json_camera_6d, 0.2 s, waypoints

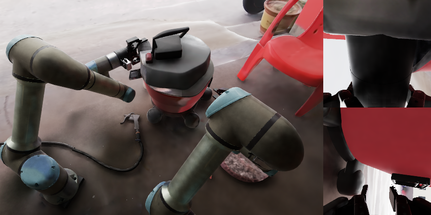R 284 -75 1074, -41 -51 76, -13 -79 -60, 38. L -80 -318 1062, 82 -47 33, 3 61 79, 74. Camera 975, 0 -59 -81
{"right": {"position": [0.284, -0.075, 1.074], "rotation": [-0.905, 0.342, -0.254, -0.128, -0.788, -0.603], "gripper": 0.038}, "left": {"position": [-0.080, -0.318, 1.062], "rotation": [0.578, 0.638, -0.509, 0.028, 0.607, 0.794], "gripper": 0.074}}

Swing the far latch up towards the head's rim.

{"right": {"position": [0.277, -0.079, 1.080], "rotation": [-0.905, 0.342, -0.253, -0.129, -0.788, -0.602], "gripper": 0.000}, "left": {"position": [-0.080, -0.318, 1.062], "rotation": [0.578, 0.638, -0.509, 0.028, 0.608, 0.793], "gripper": 0.033}}
